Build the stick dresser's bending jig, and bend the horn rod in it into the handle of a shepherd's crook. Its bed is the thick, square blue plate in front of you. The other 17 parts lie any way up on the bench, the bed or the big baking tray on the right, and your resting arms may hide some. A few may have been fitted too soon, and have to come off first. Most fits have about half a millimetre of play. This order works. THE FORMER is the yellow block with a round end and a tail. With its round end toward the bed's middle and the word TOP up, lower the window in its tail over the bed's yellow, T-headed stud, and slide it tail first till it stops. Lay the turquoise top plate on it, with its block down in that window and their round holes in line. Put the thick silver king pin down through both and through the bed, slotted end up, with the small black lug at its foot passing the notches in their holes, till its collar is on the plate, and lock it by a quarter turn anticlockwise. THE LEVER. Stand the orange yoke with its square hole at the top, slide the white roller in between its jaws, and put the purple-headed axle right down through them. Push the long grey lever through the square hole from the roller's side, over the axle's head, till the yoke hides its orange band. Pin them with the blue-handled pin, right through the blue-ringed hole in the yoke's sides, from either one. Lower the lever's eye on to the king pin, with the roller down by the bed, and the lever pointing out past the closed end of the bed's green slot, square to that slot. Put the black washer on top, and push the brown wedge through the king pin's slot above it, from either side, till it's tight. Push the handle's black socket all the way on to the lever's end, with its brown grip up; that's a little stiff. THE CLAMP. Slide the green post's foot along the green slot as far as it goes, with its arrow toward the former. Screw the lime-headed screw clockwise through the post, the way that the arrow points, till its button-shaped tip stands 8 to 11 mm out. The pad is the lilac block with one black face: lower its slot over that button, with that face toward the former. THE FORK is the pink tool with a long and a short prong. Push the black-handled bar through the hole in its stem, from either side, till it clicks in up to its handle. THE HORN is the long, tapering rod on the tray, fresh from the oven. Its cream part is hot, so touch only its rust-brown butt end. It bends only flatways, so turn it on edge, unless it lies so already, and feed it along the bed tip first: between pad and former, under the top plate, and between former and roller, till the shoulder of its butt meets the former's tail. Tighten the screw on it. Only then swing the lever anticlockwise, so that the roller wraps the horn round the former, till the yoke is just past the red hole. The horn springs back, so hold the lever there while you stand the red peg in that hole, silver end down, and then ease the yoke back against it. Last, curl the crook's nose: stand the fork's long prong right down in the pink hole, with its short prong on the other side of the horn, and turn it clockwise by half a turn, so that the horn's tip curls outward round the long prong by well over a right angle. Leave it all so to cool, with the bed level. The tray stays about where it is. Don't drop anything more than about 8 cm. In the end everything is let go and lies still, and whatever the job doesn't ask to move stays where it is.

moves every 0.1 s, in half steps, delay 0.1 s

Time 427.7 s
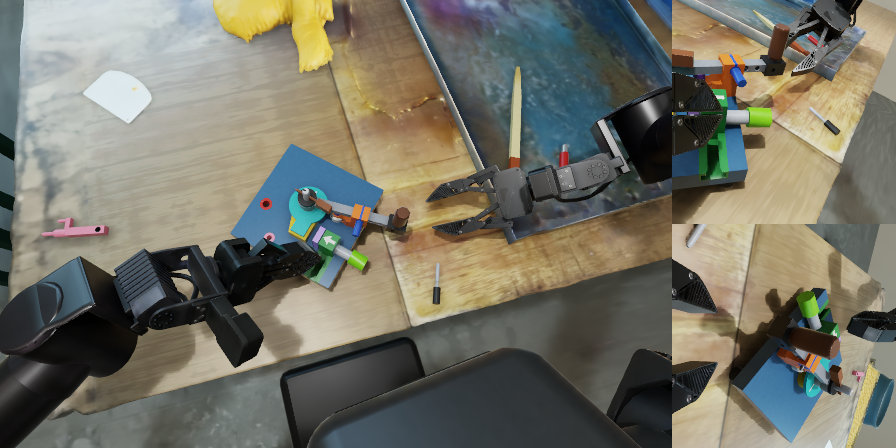C572 R549663308423563485460471587045e600557291 L493652286572561532466572439002e394605198

R639434606553428432500e473408465
R641418619548446435500e478422464
R598430593533470454500e486448472
R539462546515488481500e495478486
R507490512
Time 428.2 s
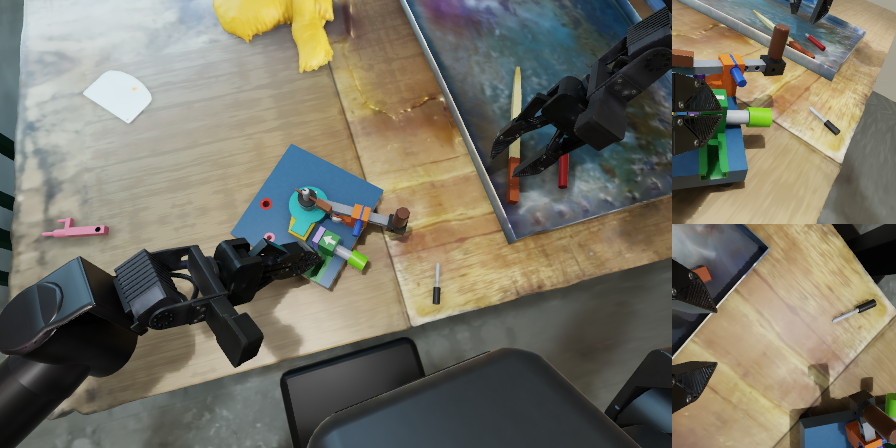C572 R576649328467593486418479553045e595541285 L493652286572561532466572439002e394605198

hold
hold
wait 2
R504506499500498498500e500500498
R520524501504492491500e498502501
R539544507508486481500e495504505
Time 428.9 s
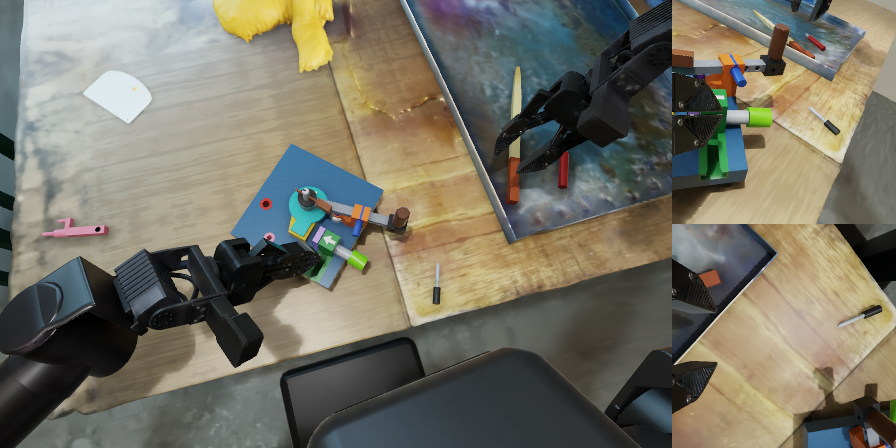C572 R579651329470595487416481550045e595542285 L493652286572561532466572439002e394605198

R551556512510478474500e490508508
R552558522515472473500e488510509
R546552533518468475500e488510509
R535542537517468479500e489510510
R520530536514474485500e490510508
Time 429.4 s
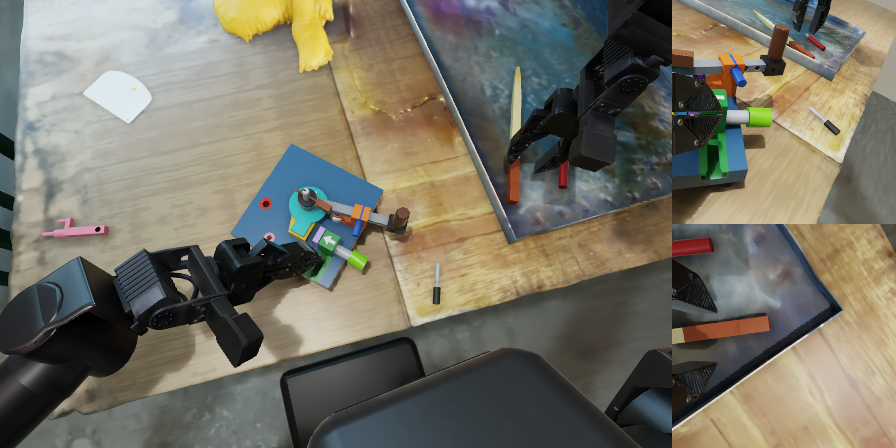C572 R593664336496600497403497526045e593543287 L493652286572561532466572439002e394605198

R507518524508484492500e492508506
R500508508502492499500e497504503
hold
hold
hold
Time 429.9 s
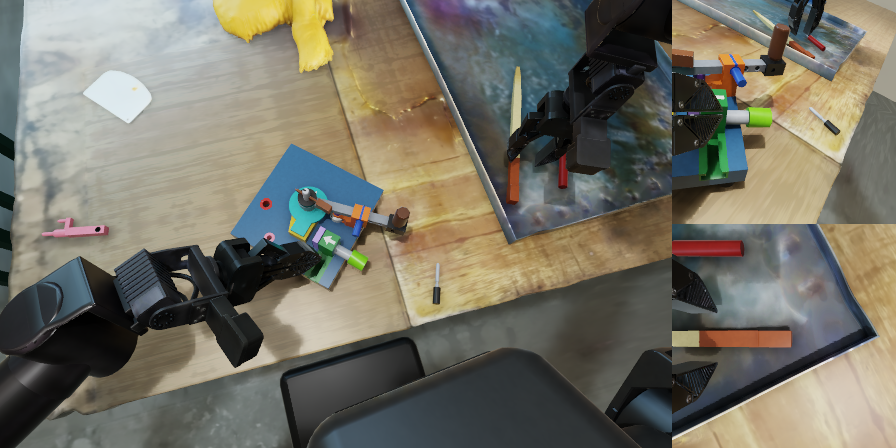C572 R594667339499600500402499518045e592545288 L493652286572561532466572439002e394605198

hold
R498508500
R498514500
R499512498
R499512496
R499514498
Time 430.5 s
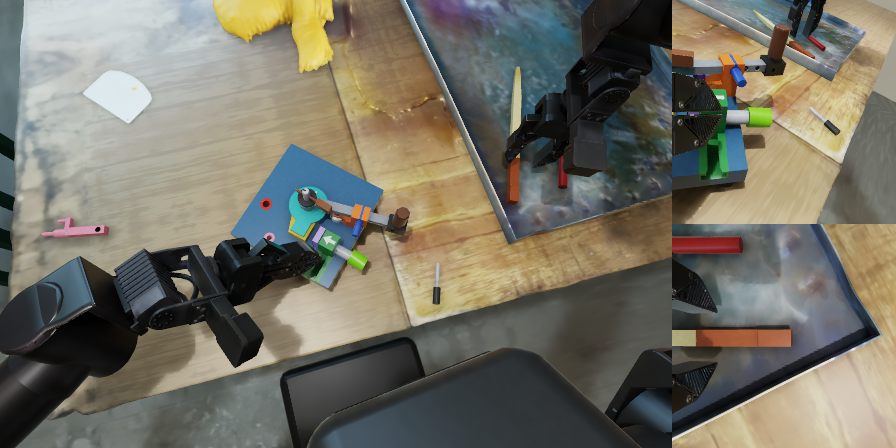C572 R594669339499600500402499518045e592545289 L493652286572561532466572439002e394605198

R499516496
R499514496
R499512496
R499512498
R499510498
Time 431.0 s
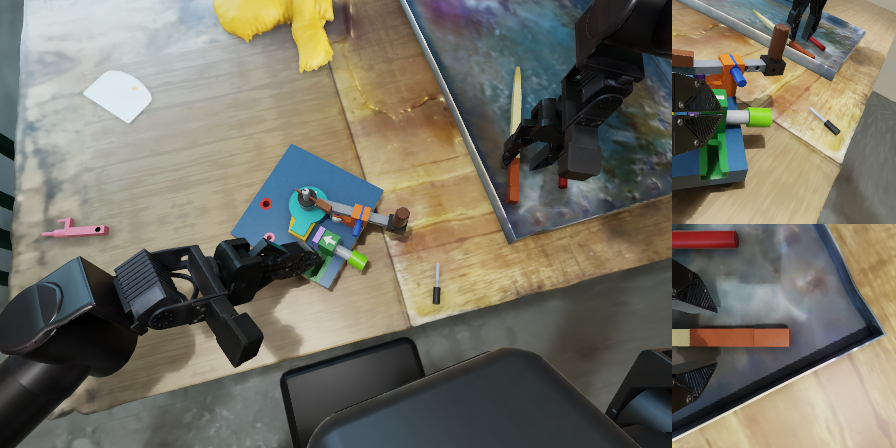C572 R594672339499600500402499518045e592547289 L493652286572561532466572439002e394605198

R500510498
R500508498
R500508498
R499508498
R499508498
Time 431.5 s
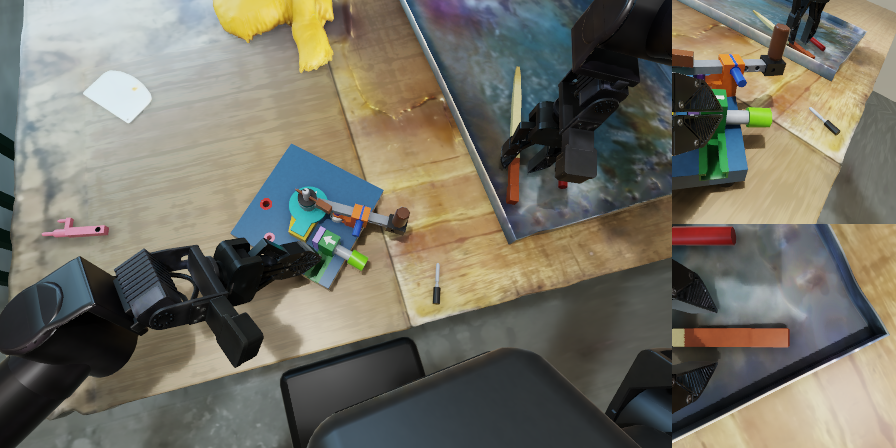C572 R594674338499600500402499518045e592548290 L493652286572561532466572439002e394605198

R499506496
R499506498
R500506498
R500506498
R500504500
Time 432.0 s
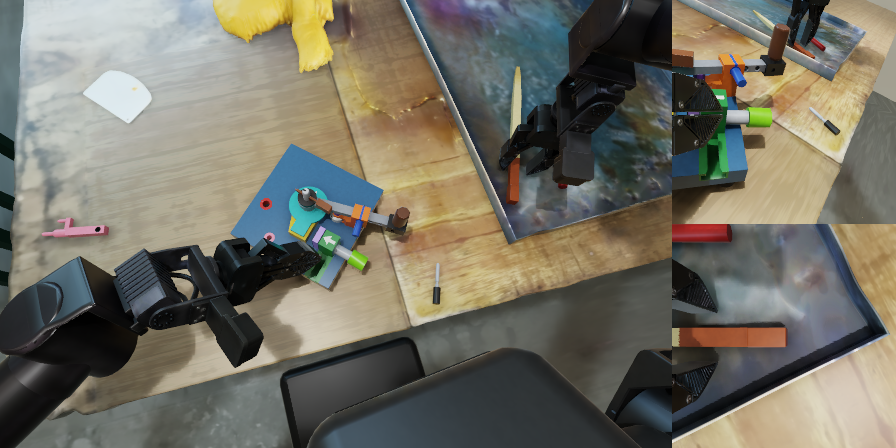C572 R594675338499600500402499518045e592548290 L493652286572561532466572439002e394605198

R500506498
R499506498
R499506498
R499506498
R500506498
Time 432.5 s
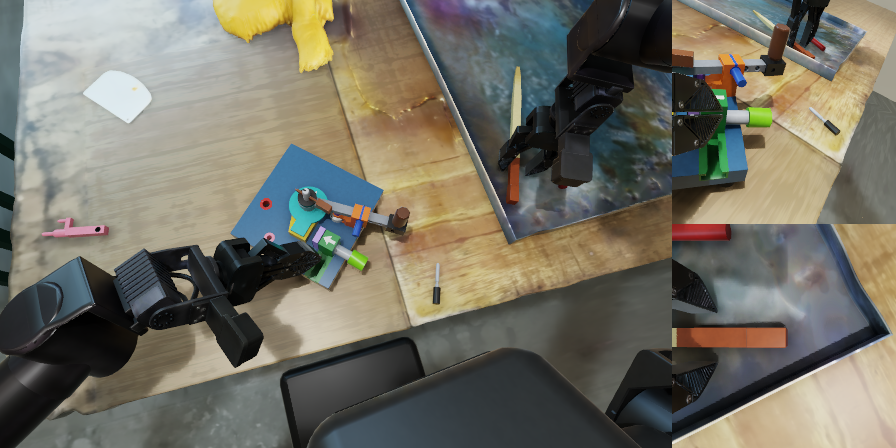C572 R594676338499600500402499518045e592549290 L493652286572561532466572439002e394605198

R499504498
hold
hold
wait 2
R500502500500500500460
R500500500500500500460
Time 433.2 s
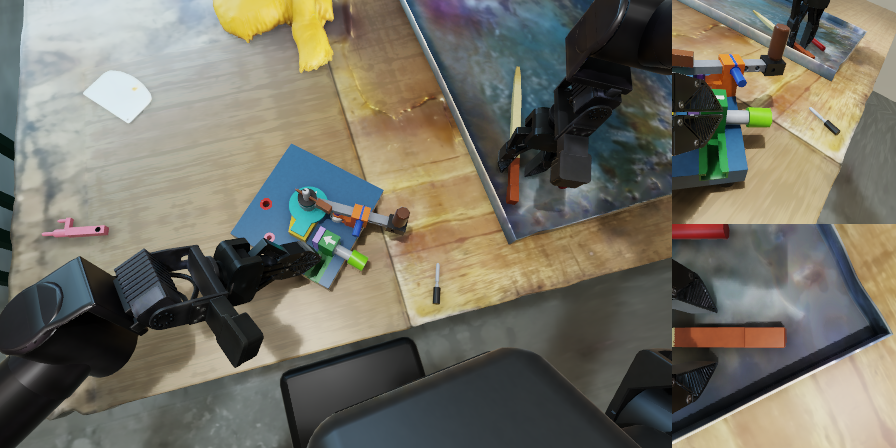C572 R593676338499600500402499518036e592549290 L493652286572561532466572439002e394605198

R500500500500500500464
R500500500500500500483
R500500500500500500483
R500500500500500500483
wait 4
R500492500
R500484500
R501458502
R501438502
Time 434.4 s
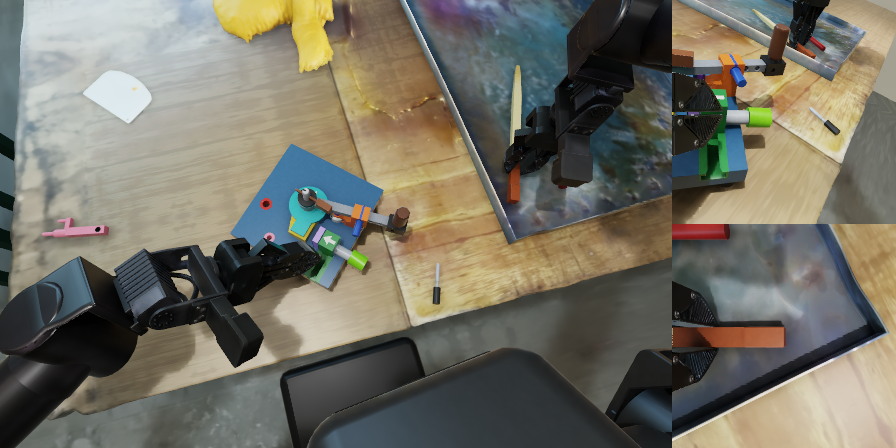C572 R593673337499600499402499518018e592547289 L493652286572561532466572439002e394605198

R501426506
R503426505
R503426505
R503424507
R502424509
